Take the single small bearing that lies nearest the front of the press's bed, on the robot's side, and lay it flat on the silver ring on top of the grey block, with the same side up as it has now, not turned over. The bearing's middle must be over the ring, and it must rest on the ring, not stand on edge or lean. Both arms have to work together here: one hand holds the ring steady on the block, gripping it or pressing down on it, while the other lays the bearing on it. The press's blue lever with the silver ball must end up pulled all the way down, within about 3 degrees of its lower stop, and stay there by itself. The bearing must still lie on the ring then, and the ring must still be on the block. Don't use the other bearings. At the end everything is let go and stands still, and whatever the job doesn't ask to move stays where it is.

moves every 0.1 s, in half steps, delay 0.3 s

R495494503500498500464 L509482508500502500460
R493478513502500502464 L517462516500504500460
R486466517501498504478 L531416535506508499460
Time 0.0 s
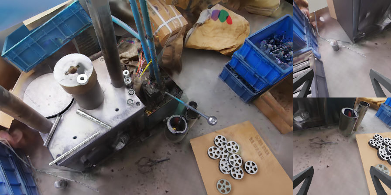C565 R547767241494552585597484517099e574743126 L410768213473555579596514523099e429744098

R477452524503496505500 L544382550511512498460
R466430534507494508500 L555360559515514497460
R459422538507494508500 L557358557513514497468
R455418537505494507500 L560362556511514496487
R449416538504492509500 L559360558513514497500
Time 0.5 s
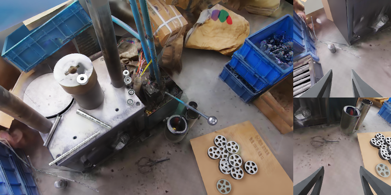C565 R544765241492556583597484520063e574743128 L416756218478557579598513518023e429743104

R449412538506490509500 L560362556511516496500
R453414537506492509500 L559364551511514496500
R455416537506492509500 L555364551511514498500
R451418537504492509500 L559368549509514496500
R453416537504492509500 L557366551511514498500
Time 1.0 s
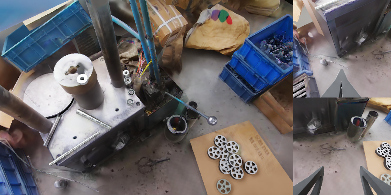C565 R534751248485556581596489526063e570742138 L429726231490555583599508507000e429738123

R450414534504492509500 L559368551509514496500
R454420533504492509500 L557376551507514495500
R452422533504492509500 L556382553505514495500
R461430530503494507500 L556388553503514497500e492414586
R461436529503494507500 L556386553503514497500e486404583
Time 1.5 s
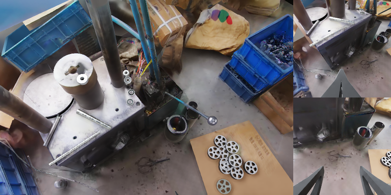C565 R524735255477556580594494532063e565738150 L442693242502550587600505496000e431726146

R468452524501494506500 L548390551502512502500
R471458522501494506500 L541398550502510498500
R477464520499496506500 L542418542501508496500
R478466518499496506500 L538434535499508496500e488422538
R483472515 L525458526498506498500e472436525
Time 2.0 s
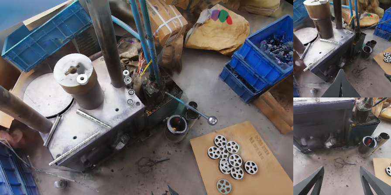C565 R515722260470554579593497537063e560734160 L455663253514546588599502483000e431705166

R485478511 L501472523499498506500
R491486506 L491492514
R492488507 L492504509
R497490505 L495506503
R497490505 L495504503
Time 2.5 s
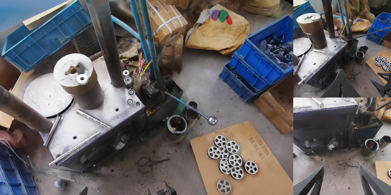C565 R512717263468554578592499539063e558731165 L463649259520544587597500477000e431690174

R497490505 L495504503
R497490505 L495504503
R497492505 L495504503
R499496504 L497502503
L498502502
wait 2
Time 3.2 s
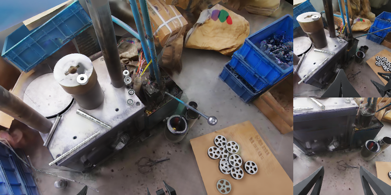C565 R511716263467554578592499539063e557731165 L463649260520545587597500478000e430690174

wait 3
B505499501
B510499502
B515498502
B518498502
B520497502
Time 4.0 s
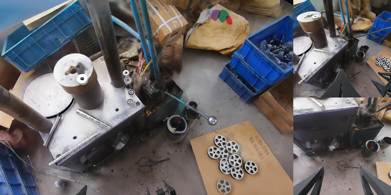C565 R511716264467554577592499540063e557731166 L462649260520545587598500478000e430690175

B520497502
B520496502
B520496502
B519496503
B519496503
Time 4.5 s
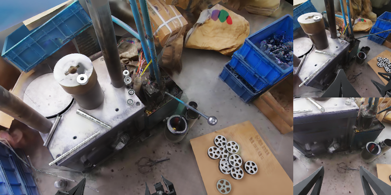C565 R510716269467554577592499540063e556731171 L461649265519545587598500478000e429689179

B519496503
B519496503
B520496502
B520496502
B520496502
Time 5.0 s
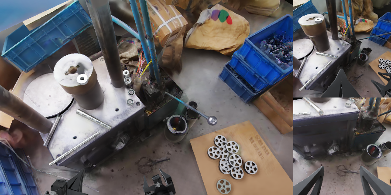C565 R508716275466554577591499541063e555731178 L459649271519545587598500479000e428689185

B520496502
B520496503
B520496503
B520496503
B519496502
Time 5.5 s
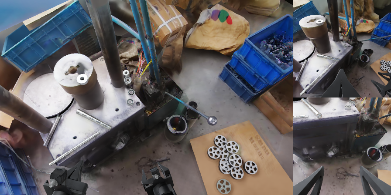C565 R506716281466554577591499541063e554731184 L457649277518545587598500480000e427689190

B519496502
B519497503
B519497503
B520497503
B520496503
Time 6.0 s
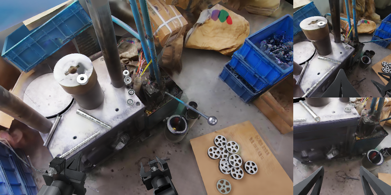C565 R505716287465554577591499542063e553731190 L456649283518545587598500480000e425689196

B520496502
B520496502
B520496502
B520496502
B520496503
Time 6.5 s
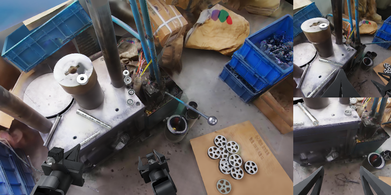C565 R502716293465554577591499542063e551731197 L454649288517545587598500481000e424689201

B519496503
B519496502
B519496502
B519496503
B520496503
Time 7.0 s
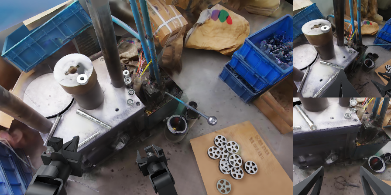C565 R501716299464554576590499543063e550731203 L452649294517545588598500481000e423689207

B520496503
B520496502
B520496502
B520496502
B519496503
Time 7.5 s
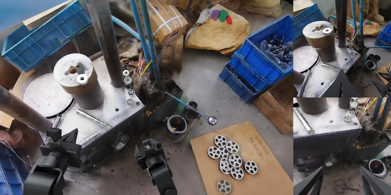C565 R499716305464554576590499543063e549731209 L450649300516545588598500482000e421689212

B519496503
B519496503
B520496502
B520496502
B520496502
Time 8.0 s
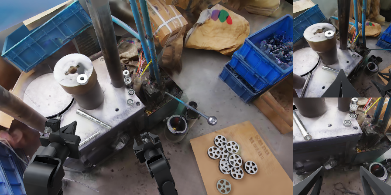C565 R497716311463554576590499544063e547731216 L448649305516545588598500483000e420689218

B520496503
B520497503
B519497503
B519497502
B519496502
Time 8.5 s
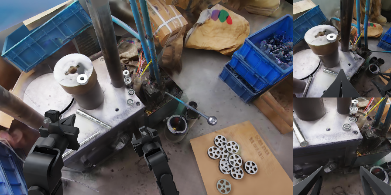C565 R495716317463554576590499544063e546731222 L446649311515545588599500483000e419689224

B519496503
B520496503
B520496502
B520496503
B520496502
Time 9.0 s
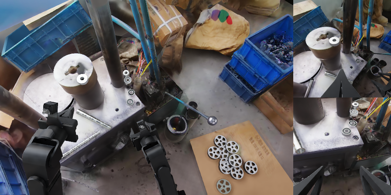C565 R493716323463554575589499545063e545731228 L444649317515545588599500484000e417689229

B520496502
B519496503
B519496503
B519496503
B520496503
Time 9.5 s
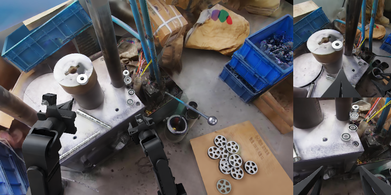C565 R491716329462554575589499545063e543731234 L442649323514545588599500484000e416689235

B520496502
B520496502
B520496502
B519496503
B519496503
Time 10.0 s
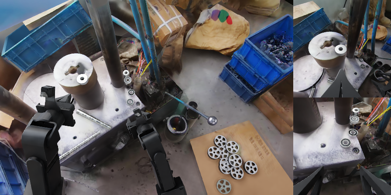C565 R489716335462554575589499546063e542731241 L440649328513545588599500485000e414689240

B519496503
B519496502
B515497501
B510498501
B505498501
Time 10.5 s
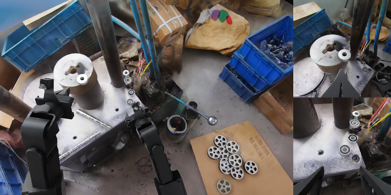C565 R487716341461554575589499547063e540731247 L438649334513545588599500486000e413689245

hold
hold
hold
R494508515 L500506515500510500500
R489518530 L502514530500518500500
